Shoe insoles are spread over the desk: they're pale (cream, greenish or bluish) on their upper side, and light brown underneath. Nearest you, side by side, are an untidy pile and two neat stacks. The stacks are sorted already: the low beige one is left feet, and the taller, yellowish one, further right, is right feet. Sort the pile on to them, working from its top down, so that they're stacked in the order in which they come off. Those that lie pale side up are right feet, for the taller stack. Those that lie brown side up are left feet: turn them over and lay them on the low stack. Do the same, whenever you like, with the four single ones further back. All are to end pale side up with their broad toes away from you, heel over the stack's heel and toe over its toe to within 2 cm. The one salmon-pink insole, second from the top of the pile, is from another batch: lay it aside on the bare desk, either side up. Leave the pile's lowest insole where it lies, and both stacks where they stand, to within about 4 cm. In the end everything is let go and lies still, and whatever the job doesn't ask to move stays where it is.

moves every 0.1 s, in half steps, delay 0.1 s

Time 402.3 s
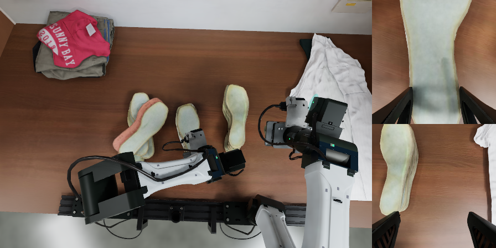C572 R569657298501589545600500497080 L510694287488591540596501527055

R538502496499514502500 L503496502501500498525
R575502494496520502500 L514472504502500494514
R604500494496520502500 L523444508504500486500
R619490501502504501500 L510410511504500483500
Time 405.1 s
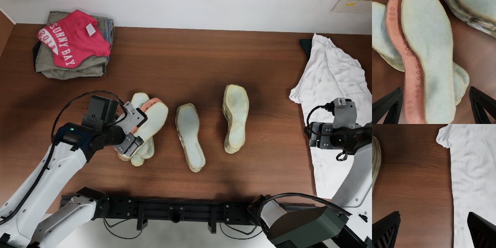C572 R599657297500589546600501498080 L458675300528592529573499431079

hold
hold
hold
hold
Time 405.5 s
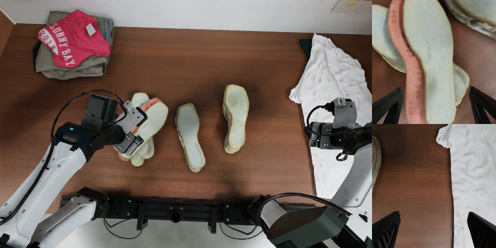C572 R599657297500589546600501498080 L458674300528591529573499431079

hold
L509500494502504501500
L516500489502508501500
L525512476504512512500
L529526466505516522500
L503552473509504534500
L471576486512488544500
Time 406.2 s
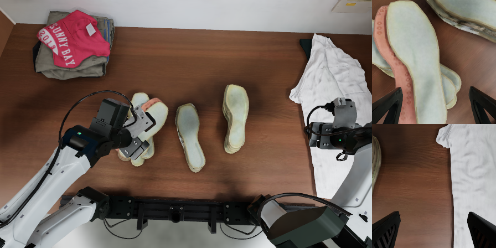C572 R599657297500589546600501498080 L464674297528591530565505424079

L454578501513478539500
L452568512513474532500
L462552514510480521500
L476542508506486513500
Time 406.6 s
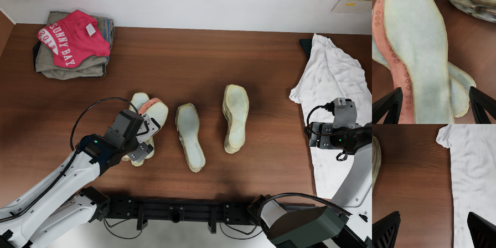C572 R599657297500589546600501498080 L461683299512591540569522431079

L483532501503492509500
L486528496499496509500
L488526490497496508495
L488526490497498508495
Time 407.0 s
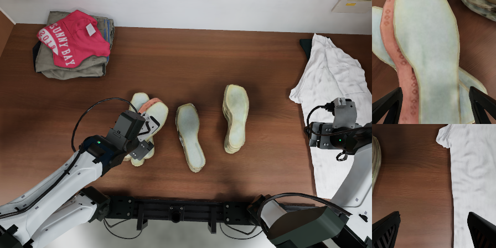C572 R599657297500589546600501498080 L461683301510589544570525433078

L489524488496498507490
L487526487496498507490
L487526487496498507490
L487526487495498508490
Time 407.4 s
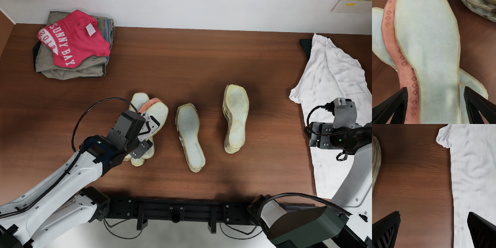C572 R599657297500589546600501498080 L461684301510589544571525434066

L490520489496498507490
L494512494498498503490
L495506497499500502490
L497504498499500502490
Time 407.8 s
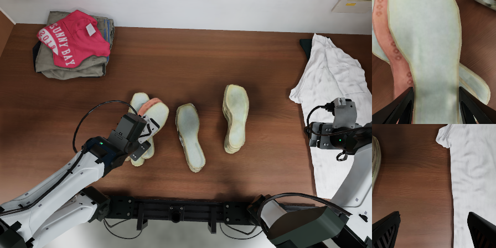C572 R599658297500589546600501498080 L460686300507590542570525434054

L497502498499500502495
L498502499499500502495
L498502499499500502495
L498502499499500502505
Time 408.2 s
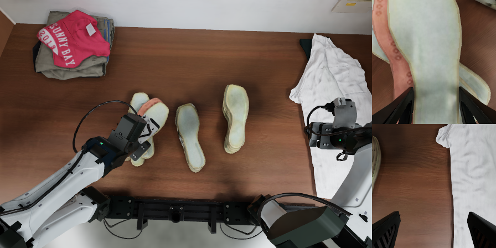C572 R599658297500589546600501498080 L460686300507590542570525434053

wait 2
L501490506503500499500
L505480510507500497500
L512452518510500495500
L517426525513500492500
L538414522509506494500
L562410519506510494500
L594436513500506493500
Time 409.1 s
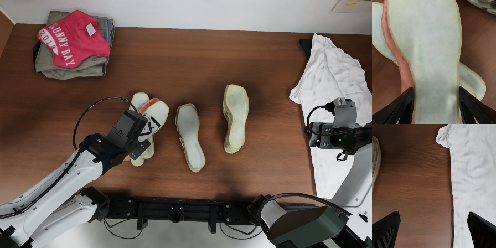C572 R599658297500589546600501498080 L461680300506591541568526432053

L614466514494496494500
L638478522496480488500
L654476535500464481500
L665470543505454474500
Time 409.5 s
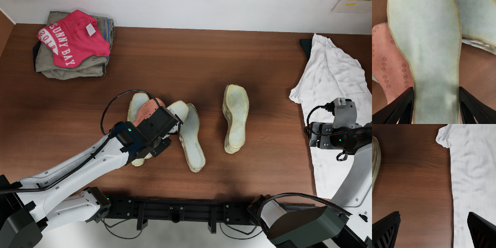C572 R599658297500589546600501498080 L480677301506593536566524429053

L667468544505448470500
L668470542505448470500
L669472540503450469500
L674472541505452467500
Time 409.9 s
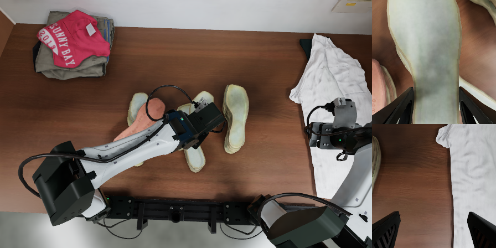C572 R599658297500589546600501498080 L508677306506592538581518444053

L675474539504452464500
L670474536504454464500
L662474533503454466500
L618482524502458475500
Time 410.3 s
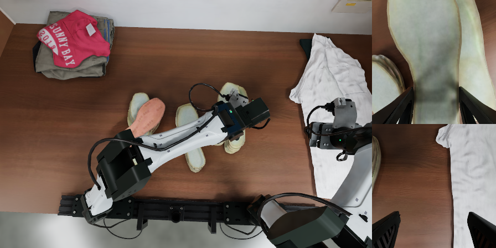C572 R599658297500589546600501498080 L539676312509591540593506465053

L578490515500462481500
L519512500495470497500
L485530493494476506500
L489530498499484502500
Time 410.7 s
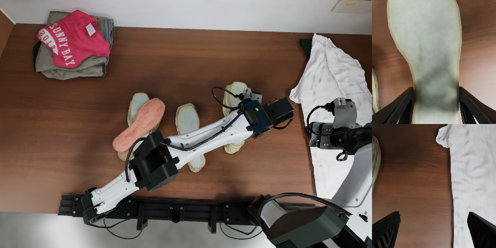C572 R599658297500589546600501498080 L545679312503592538598505480053

L506526506503492495500
L515516510505496492500
L515504507504498493500
L511498505502498494500
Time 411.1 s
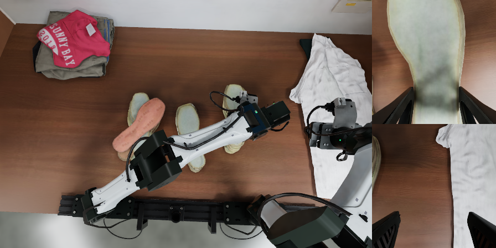C572 R599658297500589546600501498080 L545682313504592540598503483053

L508498503
L508498503
L506498502
L506498502
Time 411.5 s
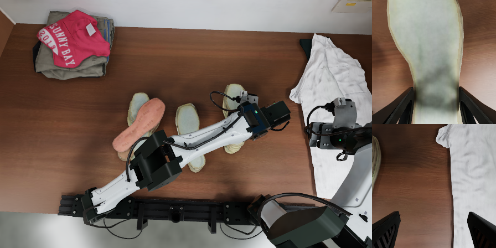C572 R599657297500589546600501498080 L546682313504592540599502483053

L506498502
L506498502
hold
L504500500
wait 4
L506494502501500498527
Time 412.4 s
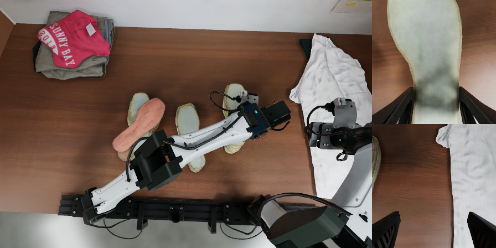C572 R599657297500589546600501498080 L546682313505591540599502484053

L508488503502500497527
L517468506503500492515
L525448509505500489500
L500424504503500492500
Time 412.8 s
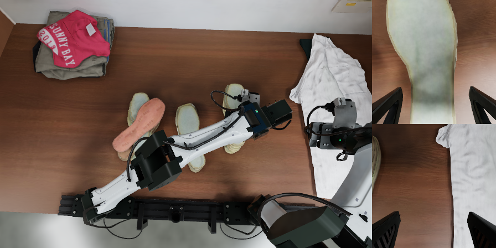C572 R599657297500589546600501498080 L549679314508591542599499484079

L468412498501500498500
L404408486496504509500
L359384478493506510500
L327386481496514507500
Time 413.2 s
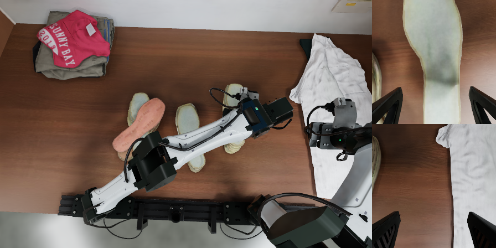C572 R599657297500589546600501498080 L541674311502592539599505483079

L320410491498520499500
L331450496500528496500
L341476495499534497500
L342500486497538501500
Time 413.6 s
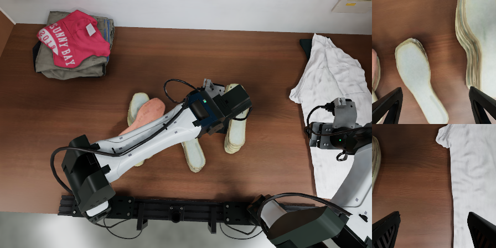C572 R599657297500589546600501498080 L513662310506592538598503478079

L337516480494540501500
L333550471491540503500
L334576466491540503500
L345580474494542501500
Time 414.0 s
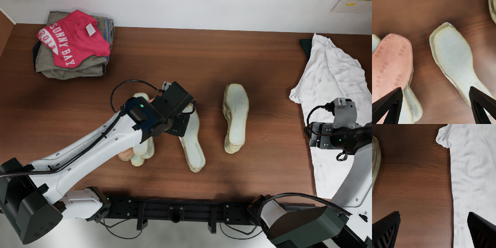C572 R599657297500589546600501498080 L481670309510593534594502466079

L359570485500544496500
L391534496508552491500
L414512497511562490500
L458498485510570492500
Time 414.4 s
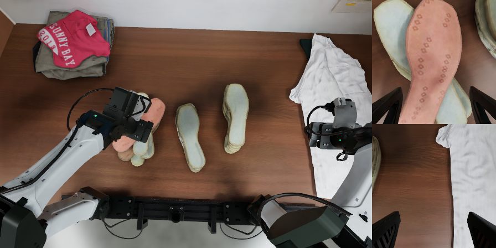C572 R599657297500589546600501498080 L459679309515593532590500456079

L488494471509576494500
L508494469506560494500
L509494475503540495500
L507496481503524495500
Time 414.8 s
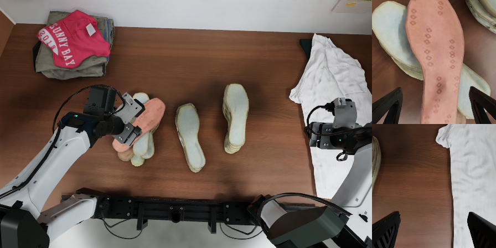C572 R599657297500589546600501498080 L455679308526592529575500434079

L504496486503514495500
L503496488502508497500
L501496487500506496500
L502496489
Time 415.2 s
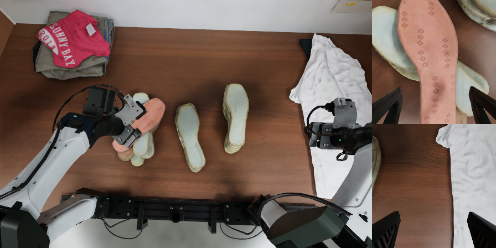C572 R599657297500589546600501498080 L455679307528592528570500429079

L500498493
L500500496
hold
hold
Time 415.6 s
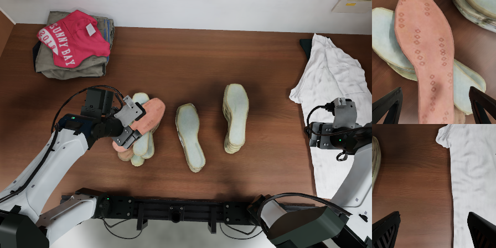C572 R599657297500589546600501498080 L456679306530591527569499427079

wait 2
L505500496502502501500
L512498493503504502500
L514510485502508511500
L514522478503510521500
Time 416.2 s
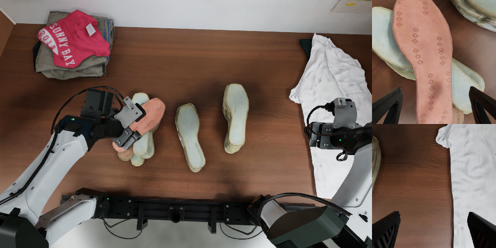C572 R599657297500589546600501498080 L456679305530591527568499427079

L494542484504502531500
L472552496508494536500
L468546513509488530500
L474538519509488523500
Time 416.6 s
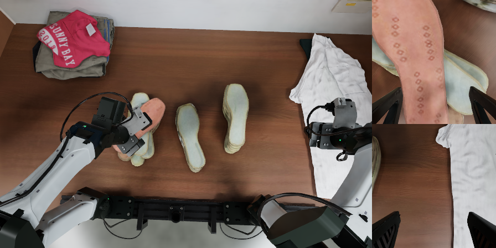C572 R599657297500589546600501498080 L456686302519594529564510424079

L486524522510490514500
L494516517509494508500
L499510513506494506500
L499508509501496506500
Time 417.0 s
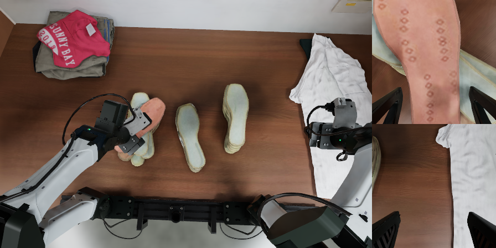C572 R599657297500589546600501498080 L455688305516593534565516426079

L498508506500496504495
L498508506500496504495
L498506506500496504490
L498506506501496506490
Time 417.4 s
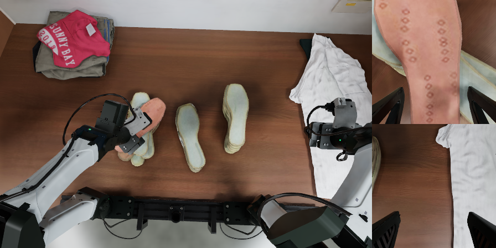C572 R599657297500589546600501498080 L455688305515593533566516426072

L497504508502496504490
L495502508502496504490
L495502504501498503490
L496500502501498503490
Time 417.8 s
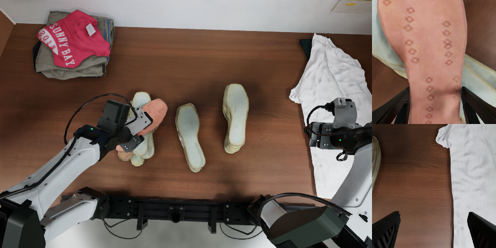C572 R599657297500589546600501498080 L455689305515593534566516427059

L496500502501500503490
L496500502501500503495
L496500502501500503495
L496500502501500503495
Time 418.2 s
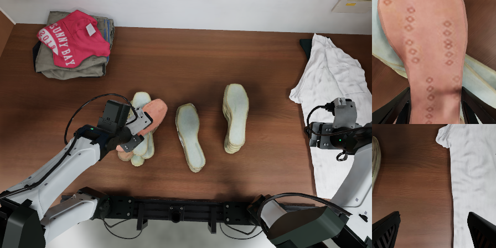C572 R599657297500589546600501498080 L455689305514593534566516427058

L496500502501500503505
hold
hold
hold
hold
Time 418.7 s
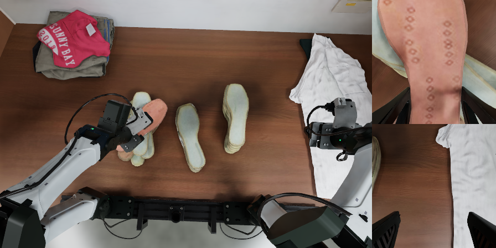C572 R599657297500589546600501498080 L455689305514593534566517427058

hold
L501490506503500499500
L504480512507500497500
L509454520510500495500
L516428527513502492500
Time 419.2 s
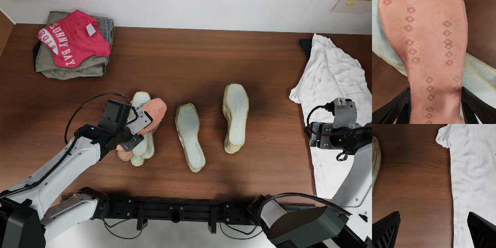C572 R599657297500589546600501498080 L454688306512593535566519428058

L527412536509502489500
L538402544508504488500
L554428561499500487500
L567462574490494489500
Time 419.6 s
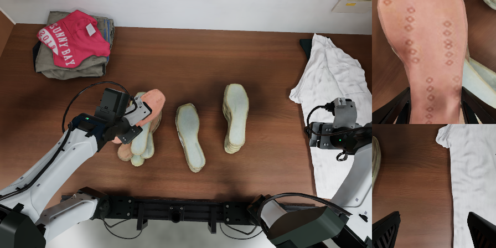C572 R599657297500589546600501498080 L456676313509593537567522429058

L582482601491486485500
L593482622498478477500
L598474640504474472500
L602472644507470471500
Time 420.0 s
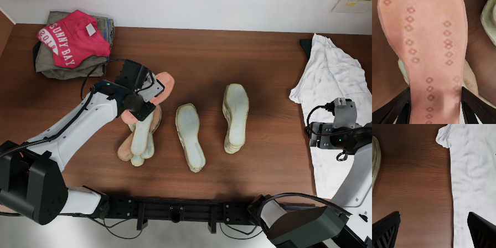C572 R599657297500589546600501498080 L465677330508594533572518432058

L604470648508470469500
L606472645506470468500
L604474641506470468500
L604476641506472468500
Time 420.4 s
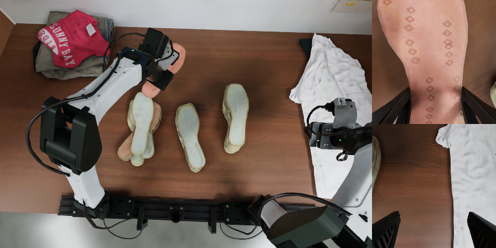C572 R599657297500589546600501498080 L481676360511591539584513447058

L589504610499472473500
L572532580492472476500
L542570527481476485500
L524594492476480489500
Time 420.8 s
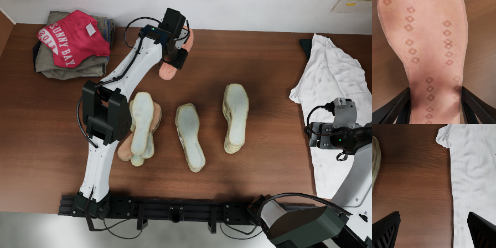C572 R599657297500589546600501498080 L491683377510592538591507460058

L519584486483488489500
L525566495494492487500
L526548500501498487500
L524540499500500488500
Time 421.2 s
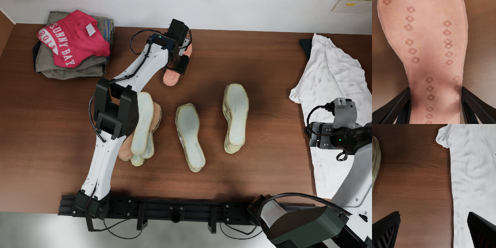C572 R599657297500589546600501498080 L491695377509593536594505465058

L524526496499502487500
L525514497499502487500
L523508494498502489500
L521506490495502490500
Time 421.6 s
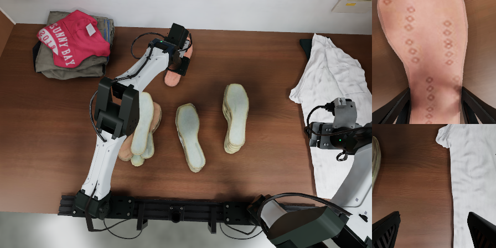C572 R599657297500589546600501498080 L492698379510591539594505466058

L520508487495502490500
L520508487495504490500
L520508487494504491500
L520506487494504491500
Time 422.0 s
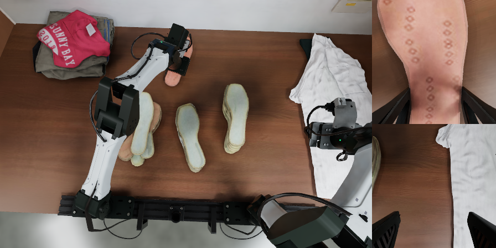C572 R599657297500589546600501498080 L492698379510591540594504466058

L519504489495502492500
L516504489495502492500
L514504490496502495500
L509504494
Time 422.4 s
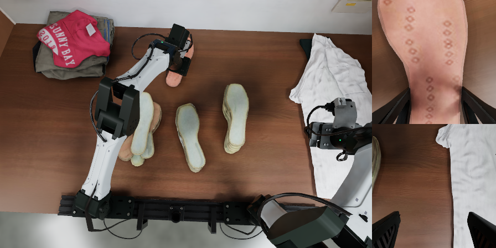C572 R599657297500589546600501498080 L493698378512591539594502466058

L505502496
hold
hold
L496502500
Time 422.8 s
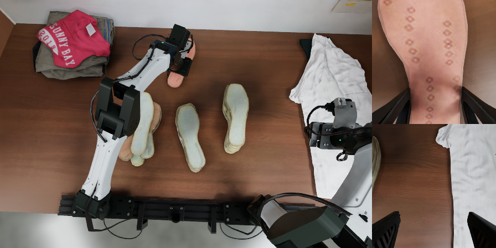C572 R599657297500589546600501498080 L495698378514592538594500465058

L496502500
L496502500
L496500502
L497500501
L496500502
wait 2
L500494504501500498523
L501488506504500498523
L504466512507500497513
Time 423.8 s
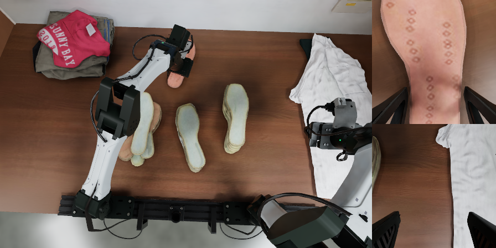C572 R599657297500589546600501498080 L495699377514592537594500465079

L506444520510500495500
L509406527514500493500
L517370537520500491500
L500352504513500494500
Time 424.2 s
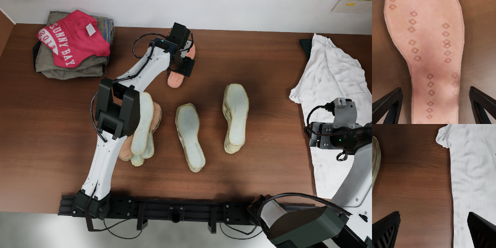C572 R599657297500589546600501498080 L495693378514592537594500465079

L485350469504498498500
L457370408494496501500
L443370378497492501500
L436388363506488499500
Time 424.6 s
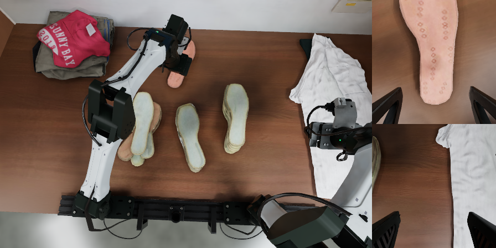C572 R599657297500589546600501498080 L489684367510595529594501466079

L439412370514482497500
L439438380518480495500
L439452384518476495500
L436458385518476495500
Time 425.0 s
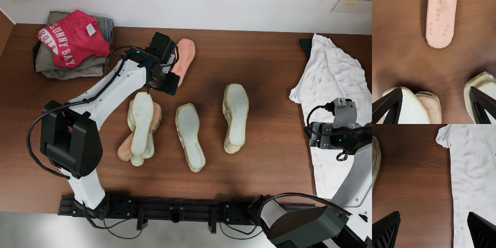C572 R599657297500589546600501498080 L479676342507595530596501472079

L436460385518474495500
L432486377514474497500
L428514372510474499500
L435542394507474500500
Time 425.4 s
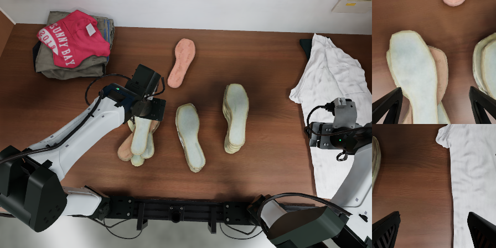C572 R599657297500589546600501498080 L466677316503595532599502484079

L448552421507476500500
L474530471515478495500
L491508503520482491500
L500486522522486492500
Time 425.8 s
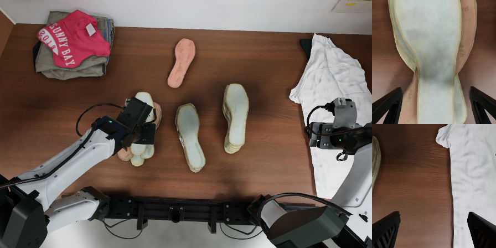C572 R599657297500589546600501498080 L460686306500594534600502493079

L499480513515492495500
L498480511511494498500
L501478510512496496500
L501480510512498496500
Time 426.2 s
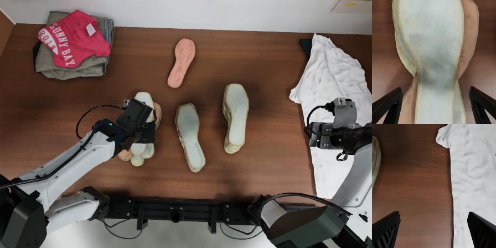C572 R599657297500589546600501498080 L460686307500593536600502496079

L501480510511498498500
L499484509508498498500
L500490504
L501494503
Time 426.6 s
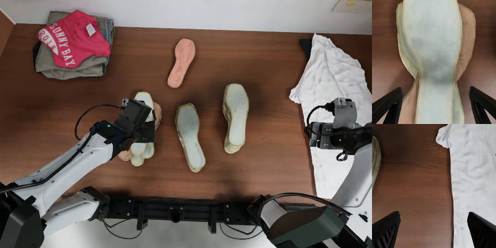C572 R599657297500589546600501498080 L460684307500592540600501497079

L501496503
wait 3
L496506495497500501500
L492514490
L488530485493504503500
